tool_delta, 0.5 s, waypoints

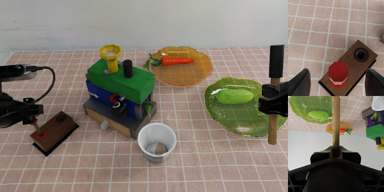R 223 259 265, -14 53 84, -99 0 -16, 13. L -297 370 318, -8 76 65, 99 0 11, 54. Camera 529, -2 71 70, 100 3 0

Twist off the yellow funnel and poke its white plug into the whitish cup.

R500500500500500500487 L612655476452522543522
